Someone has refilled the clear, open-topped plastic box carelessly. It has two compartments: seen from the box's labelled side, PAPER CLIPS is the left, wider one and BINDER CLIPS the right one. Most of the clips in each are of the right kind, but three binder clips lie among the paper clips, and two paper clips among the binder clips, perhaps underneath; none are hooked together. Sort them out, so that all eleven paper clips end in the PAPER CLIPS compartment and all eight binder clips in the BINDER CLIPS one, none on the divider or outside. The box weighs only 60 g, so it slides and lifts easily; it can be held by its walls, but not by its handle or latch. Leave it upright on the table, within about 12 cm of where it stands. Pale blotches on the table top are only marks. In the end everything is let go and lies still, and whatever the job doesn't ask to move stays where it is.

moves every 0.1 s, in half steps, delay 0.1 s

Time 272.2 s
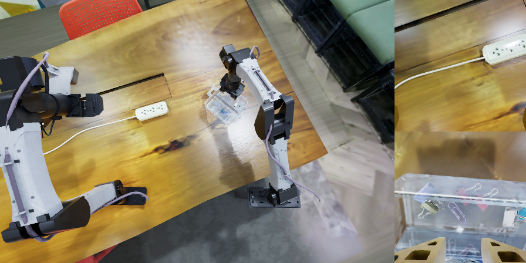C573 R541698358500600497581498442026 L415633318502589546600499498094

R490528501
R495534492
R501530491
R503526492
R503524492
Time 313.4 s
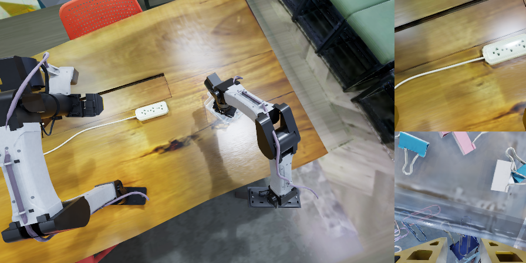C573 R538707342521597512589486457023 L415633318502589546600499498094

R504518493495500497495
R505518492495500497495
R505520492495500497495
R505520492493500496495
R497482508503500502508
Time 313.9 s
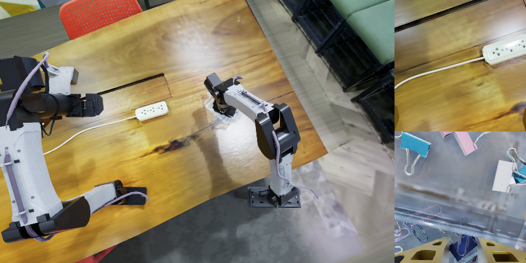C573 R538707342521597513590486458019 L415633318502589546600499498094

R488442523515502510500
R494452513501504510500
R498462503489508510500
R493468507491506511500
R487476509485510519500
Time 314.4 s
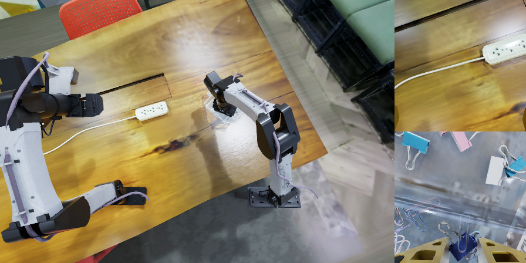C573 R537703342520597510589486457019 L415633318502589546600499498094

R490482505476514523500
R485478505471518527500
R479474508472518529500
R475480503473516528500
R473486497475514524500
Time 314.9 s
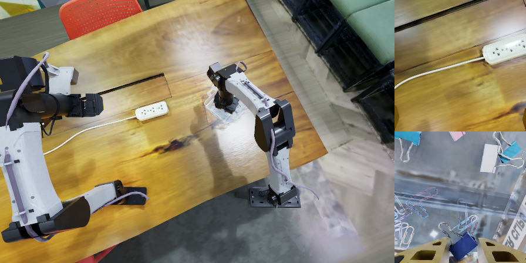C573 R536700341512599489587484453019 L415633318502589546600499498094

R477492495478512519500
R483492501488510516500
R489490507496508514500
R493486507498506511500
R496486510499506509500
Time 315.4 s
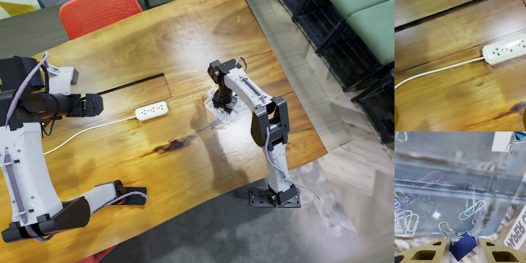C573 R534701339507598479586484452019 L415633318502589546600499498094

R496486510499504509500
R497490508499504509500
R497490508499504509500
R500490507500504507500
R500490507500504507500
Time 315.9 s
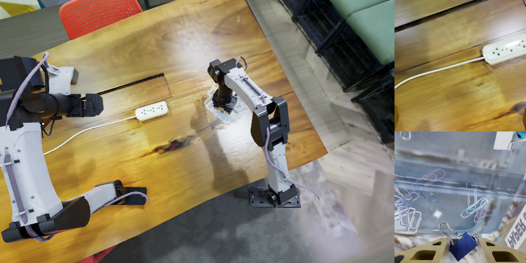C573 R534700339506598479586485451019 L415633318502589546600499498094

R500490507500504507500
R500490507500504507500
R500490507500504507500
R500490507500504507500
R498490506500504507500
R497492505
R495492504
R495492504
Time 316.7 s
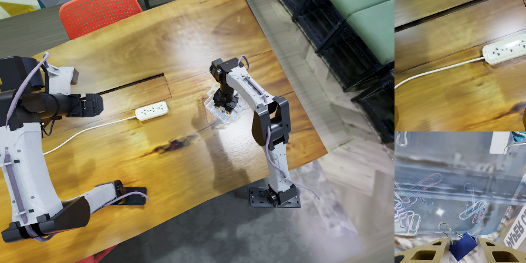C573 R534700340504598479585486450019 L415633318502589546600499498094

R497492505
R497492505
R497492505
R498492503
R498494503
R498494503
R498494503
R506474516503498502500
R514454526507498504500
R526448540518508505500
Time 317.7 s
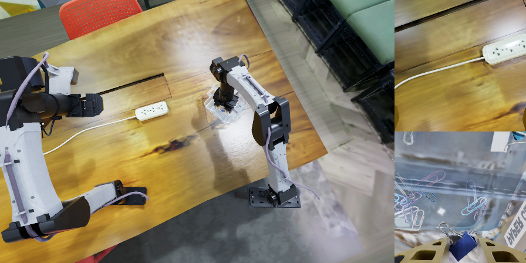C573 R534696342502598480585488449019 L415633318502589546600499498094

R536454544524516503500
R543464548531522500500
R547468549534528498500
R543492537525524494500
R538518522514518492500
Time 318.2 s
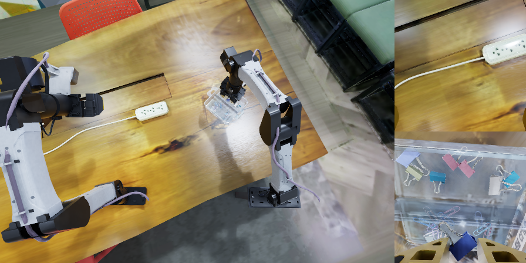C573 R541694352496600498578502437019 L415633318502589546600499498094

R526518507507510493500
R518522495501504491500
R513522494500502493500
R511528493498502492500
R511530490497502493500
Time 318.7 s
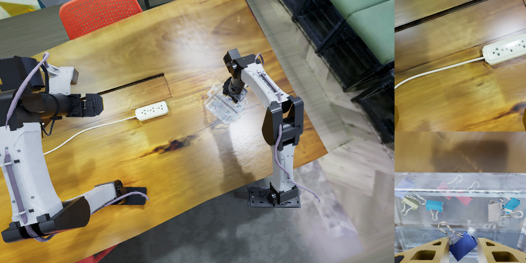C573 R543699354497600500575502434019 L415633318502589546600499498094

R511532490495502492500
R512532489495502492500
R509532489495500492500
R506536487495498492500
R503536488495498492500
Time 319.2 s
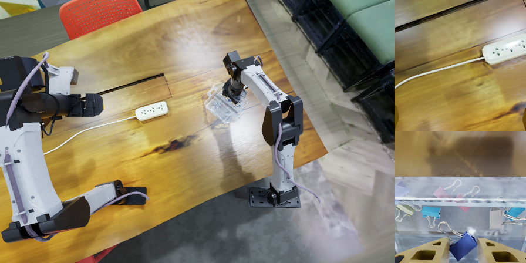C573 R543702354497600500575502434019 L415633318502589546600499498094

R501534487495498492500
R502530485495498492500
R504524486495498492500
R504520486495498492500
R503520488495498492500
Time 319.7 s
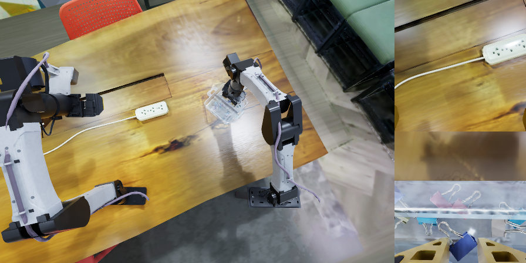C573 R543703354497600500575502434019 L415633318502589546600499498094

R503520488495498492500
R505520489495498492500
R505518489495498492500
R505518489495498492500
R505516489495498492500
R505516489495498492500
R504516490497498493500
R504516490497498493500
R503516488495498492500
R503516488495498492500
R505516489497498493500
R504516490497498493500
R505516489495498492500
R502504494499498494514
R501492498502498494507
R499460502505498496500
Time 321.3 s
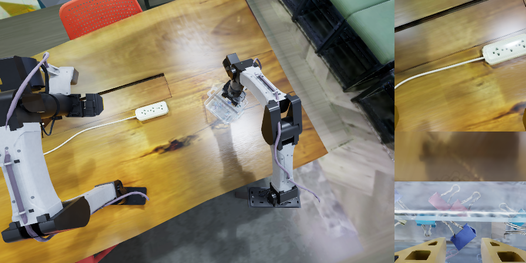C573 R543704354498600499575501434030 L415633318502589546600499498094

R497428505509498496500
R494398506513498499500
R493380503514498497500
R489370488523500491500
R482370477531500484500
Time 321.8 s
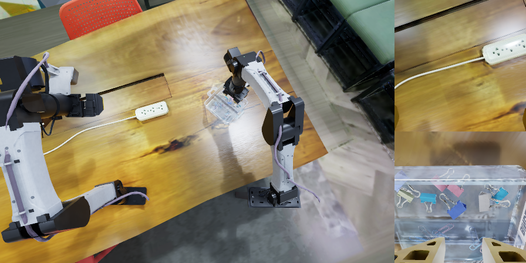C573 R543691352499600499575500434027 L415633318502589546600499498094

R474358469538500481500
R476354471539502480500
R486368474537504479500
R490380482536506480500
R496400483531506484500
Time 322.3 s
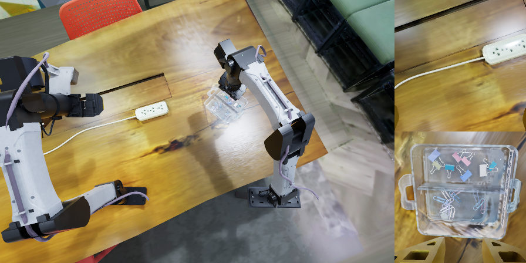C573 R537670347508598516576504436027 L415633318502589546600499498094

R499416487527506487500
R503448495519506488500
R504472498513504491500
R506486499507502493500
R504494498505500492500
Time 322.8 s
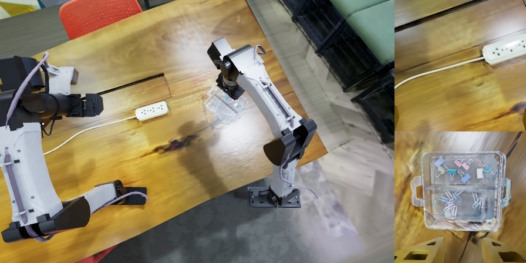C573 R536662345515596524575505434027 L415633318502589546600499498094

R502498497503500492500
R502506497501500491500
R499510497501500491500
R499510497501498491500
R499510497499498490500
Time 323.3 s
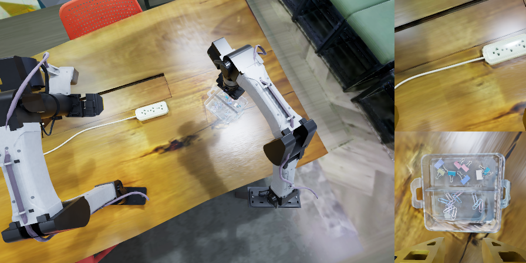C573 R537662345515596524575505434027 L415633318502589546600499498094

R499510497498498492500
R499510497500498493500
R499508497500498493500
R500506496500498493500
R500506496500498493500
R500506496500498493500
R500506496500498493500
R500506496500498493500
R500506496500498493500
R500506496
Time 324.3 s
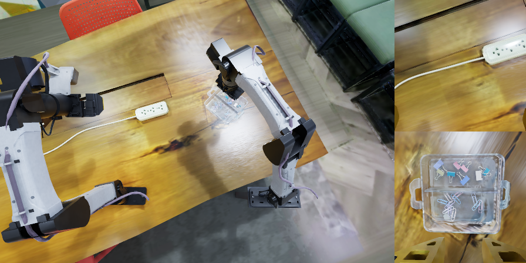C573 R536662345517596524575504434027 L415633318502589546600499498094

R502506497
R504506498
R502506497
R502506497
R502506497
R502506497
R502506497
R501506498
R501506498
R501506498
hold
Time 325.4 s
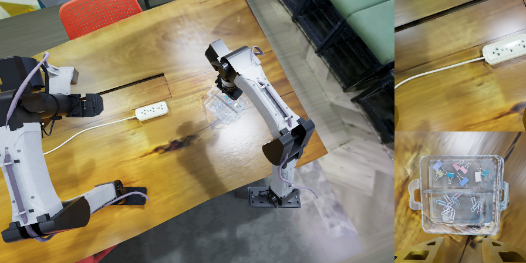C573 R536663345518595524575503434027 L415633318502589546600499498094

hold
hold
hold
hold
hold
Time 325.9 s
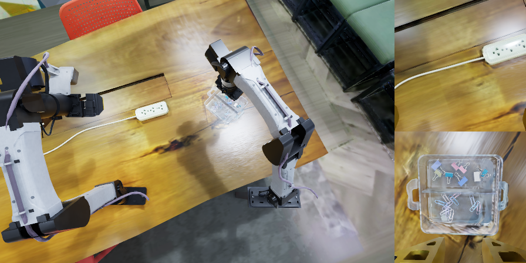C573 R536663345518595524575502434027 L415633318502589546600499498094

done
